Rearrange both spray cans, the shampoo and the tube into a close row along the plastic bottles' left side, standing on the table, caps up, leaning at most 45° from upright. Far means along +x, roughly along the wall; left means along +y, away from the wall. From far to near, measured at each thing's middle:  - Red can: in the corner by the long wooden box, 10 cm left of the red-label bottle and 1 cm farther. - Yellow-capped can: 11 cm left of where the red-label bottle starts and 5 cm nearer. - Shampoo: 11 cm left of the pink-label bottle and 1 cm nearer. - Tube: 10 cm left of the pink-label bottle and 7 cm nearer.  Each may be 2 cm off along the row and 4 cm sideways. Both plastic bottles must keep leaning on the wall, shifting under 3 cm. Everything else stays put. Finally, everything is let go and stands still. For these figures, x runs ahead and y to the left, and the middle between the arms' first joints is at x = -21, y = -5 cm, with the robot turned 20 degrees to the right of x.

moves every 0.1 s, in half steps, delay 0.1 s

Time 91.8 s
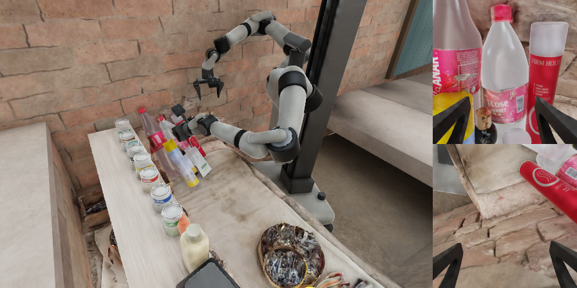C534 R489606512505600493403503474088e558531564 L455625481447548570571481567063e540588389

L499448616506506497505
L484484587
L474512562
L481520528
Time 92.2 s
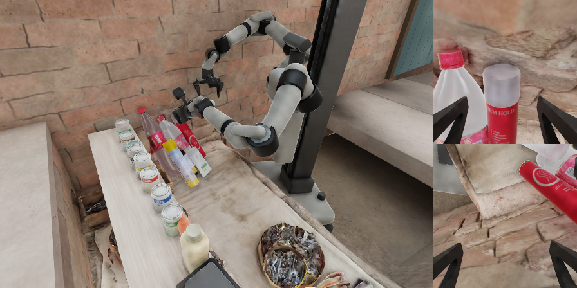C534 R489606512505600493403503474088e558531564 L453619500450545574574477564067e530590398

L491510507
hold
hold
L495514508
L491524515
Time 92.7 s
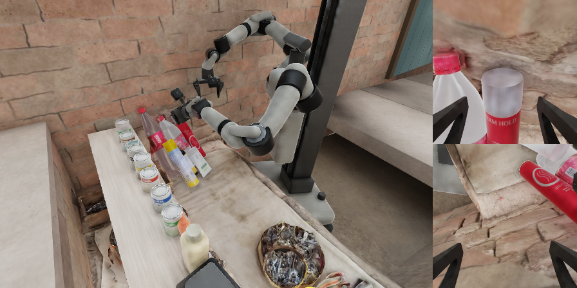C534 R489606512505600493403503474088e558531564 L452620501450546573573478564067e528592401

L486530525
L481526530
L481520530
L483516531
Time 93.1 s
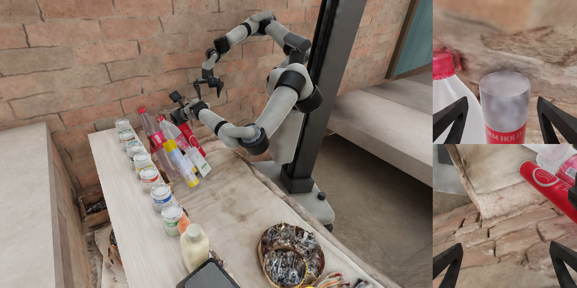C534 R489606512505600493403503474088e558531564 L449625506450547573573478565067e525595405

L486516523
L490514519
L497508512
L499504506
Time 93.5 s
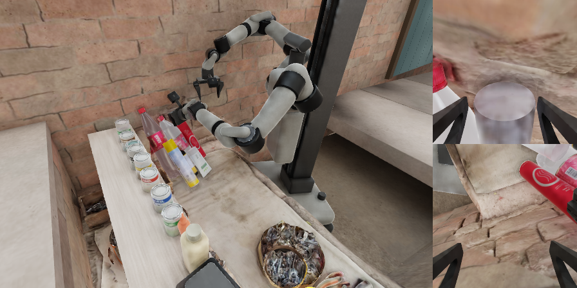C534 R489606512505600493403503474088e558531564 L446628509450547572573478565067e523597409

hold
hold
L500502502502500498460
L500502500500500498460
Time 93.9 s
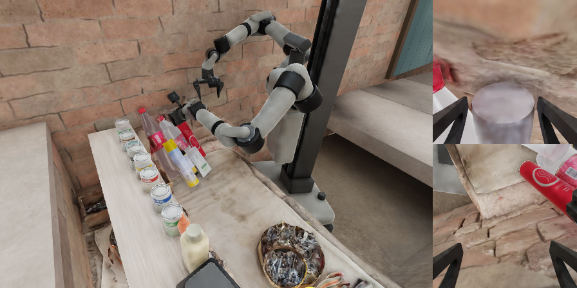C534 R489606512505600493403503474088e558531564 L446628509450547573573478565054e523597409

L500502500500498498460
L498502500500498500460
L500502500500500500460
L519486490
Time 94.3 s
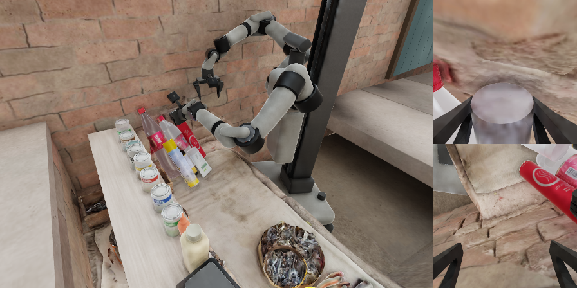C534 R489606512505600493403503474088e558531564 L446628510450547573573478565054e524597408

L538472479
L561450469498502500490
L566440460496504502490
L561422443494506503490
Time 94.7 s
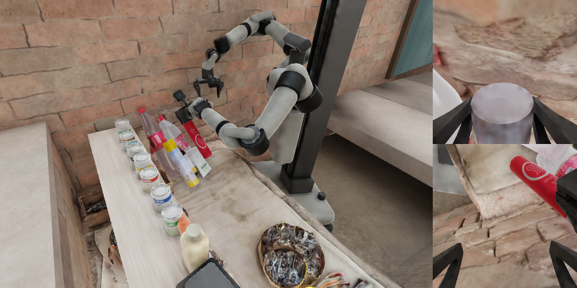C534 R489606512505600493403503474088e558531564 L458622506453548574574476563054e528592401

L553410428491506505490
L535410407488508505490e564386434
L527416398486510505490e575376443
L491442383483498509490
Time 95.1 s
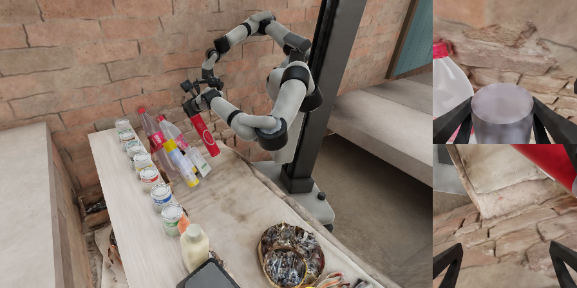C534 R489606512505600493403503474088e558531564 L466607489457552574578480560054e539578390

L467468379483488511490
L449502381485482509490
L436518382485478511490
L428520381485476513490
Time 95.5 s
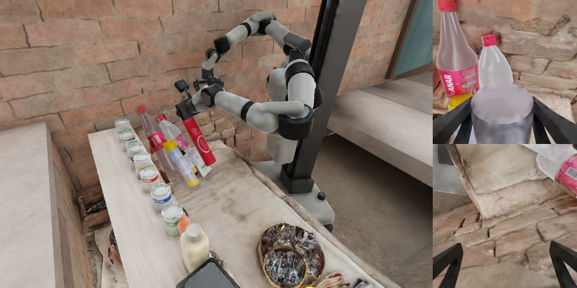C534 R489606512505600493403503474088e558531564 L457605466446556563572492569054e548568384

L432522389489476511490
L430530433491482509490
L428540473493488507490
L438542524497498506490
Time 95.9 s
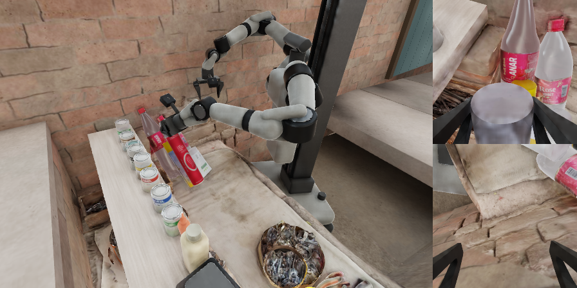C534 R489606512505600493403503474088e558531564 L443614449435558550561500579054e547572385

L448542547
L456536546
L460530539
L476512522
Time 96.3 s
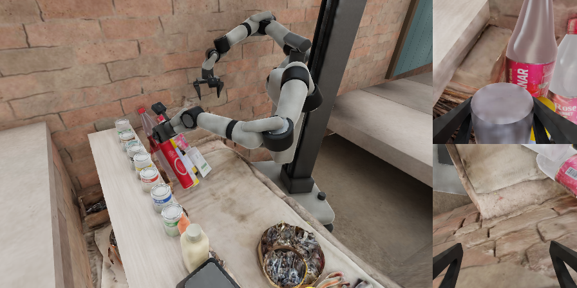C534 R489606512505600493403503474088e558531564 L434624458436557551562500578054e538580389

L491498509
L496488502
L496488500
L496486500
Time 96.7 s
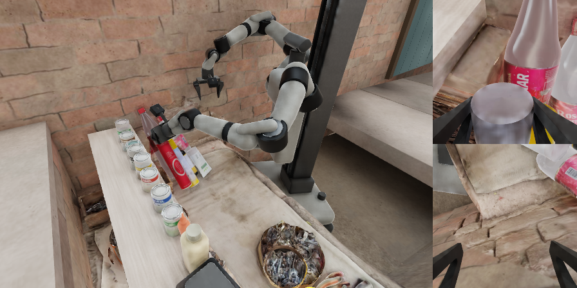C534 R489606512505600493403503474088e558531564 L433625459436557551562500578054e536582391

L496488500
L496488500
L496488500
L498490500
L500494502
hold
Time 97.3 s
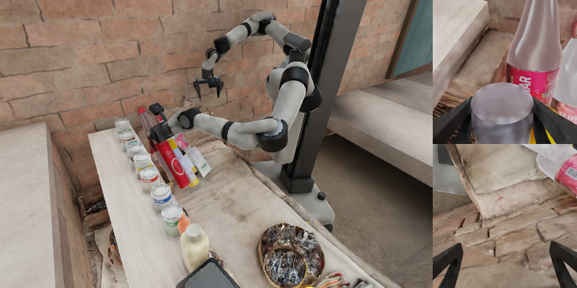C534 R489606512505600493403503474088e558531564 L433624458435557551562501579054e535582392

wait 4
L491512509
L482524518
L482540520
L489552515
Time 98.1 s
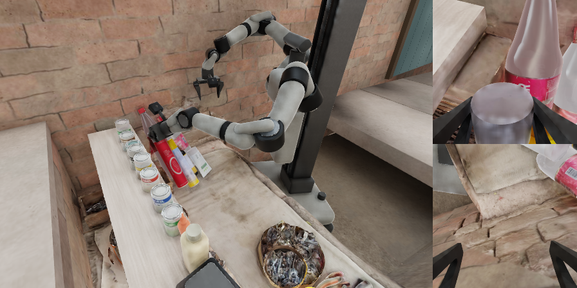C534 R489606512505600493403503474088e558531564 L430625462434556551562503578053e534584393

L497552506
L506542501
L508532499
L509526495
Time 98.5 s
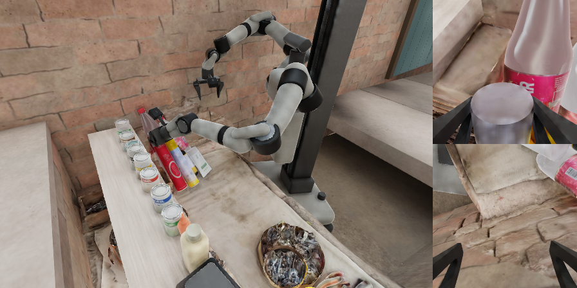C534 R489606512505600493403503474088e558531564 L429631462434556550562502578053e532587395

L507522495
L504516498
L504512498
L504512498
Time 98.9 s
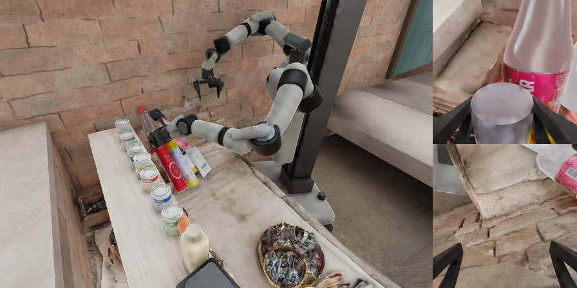C534 R489606512505600493403503474088e558531564 L429631462434556550562502578053e533588395

L504514498
L506514501
L504510498
L502508498
L502504500
hold
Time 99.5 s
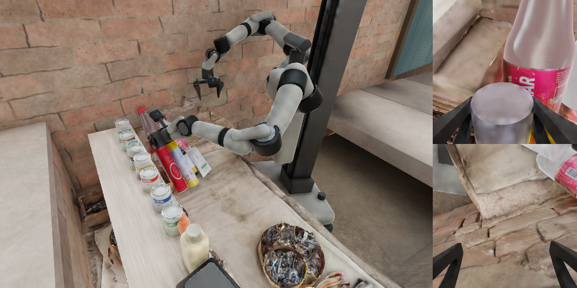C534 R489606512505600493403503474088e558531564 L430633462434556550562502578053e533588394

hold
L502504498
L504508496
L504508496
L506512497
L509516495
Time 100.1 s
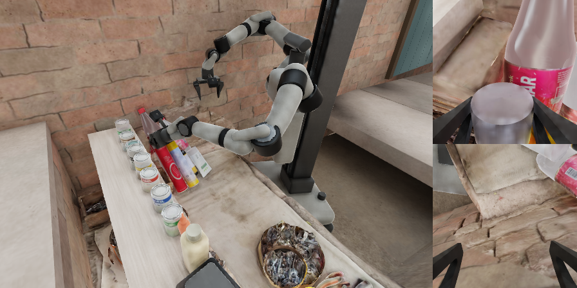C534 R489606512505600493403503474088e558531564 L430633462434555551562502579053e533588394

L509516495
L508516497
L500500500500500500490
hold
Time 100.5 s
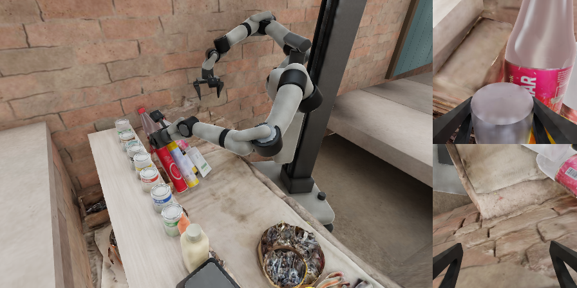C534 R489606512505600493403503474088e558531564 L430632462433555551562502579053e533588394

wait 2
L500498502500500500514
L498494504500500500512
L513484493500500500510
L528476480
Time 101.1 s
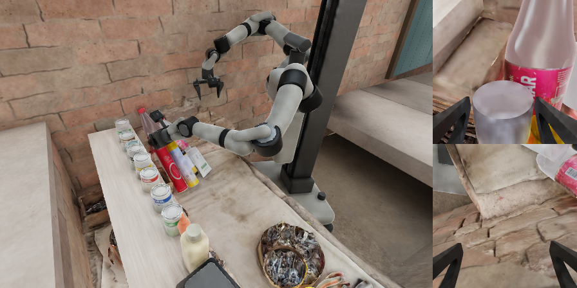C534 R489606512505600493403503474088e558531564 L431632462434554552562502578063e535587393

L539466465
L542462454
L550454462498498500514
L555452471498498500514
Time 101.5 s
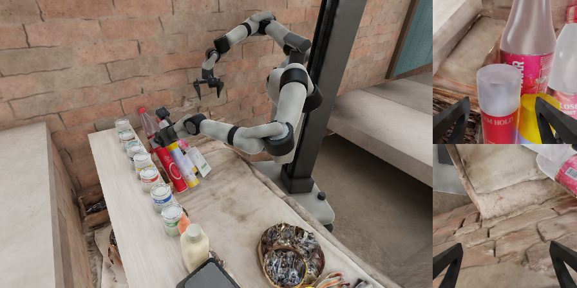C534 R489606512505600493403503474088e558531564 L440625456434555552562501578069e542581387

L550456484498498502520
L541466490498498502514
L523484494500498500507
L507492495
